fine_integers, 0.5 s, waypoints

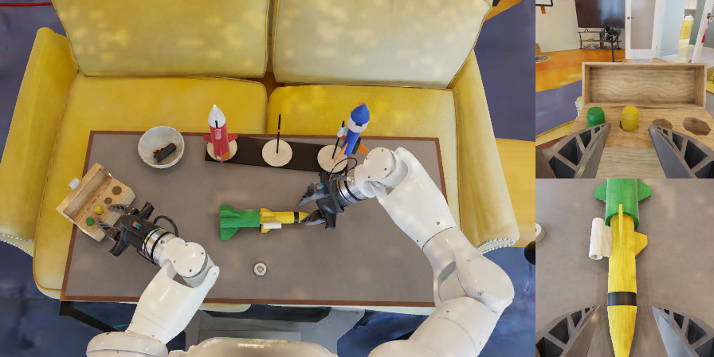R 437 -91 249, -9 59 -80, 99 11 -3, 44. L 389 404 283, 46 85 -24, 88 -48 -2, 34. Camera -14 3 1459, 41 0 -91, 5 -100 2
43711,-9146,24881,-17399,-19190,-5484,4413,38904,40355,28288,-17934,-10452,-13842,3368

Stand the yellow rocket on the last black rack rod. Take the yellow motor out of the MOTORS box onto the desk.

43214,-7327,22202,-17384,-19185,-5412,4336,40164,42463,27850,-17911,-10505,-13881,3322
